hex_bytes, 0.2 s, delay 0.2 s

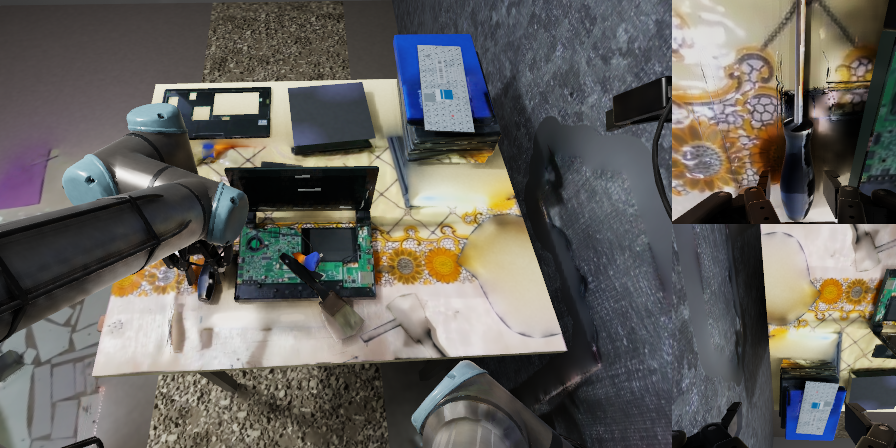R 351 333 319, 0 88 48, -100 2 -5, 87. L -229 731 288, 8 89 -44, 100 -7 3, 50. Camera 753, 2 87 49, 100 -2 0

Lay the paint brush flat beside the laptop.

8008008008008008000007B87866B08008008006E0
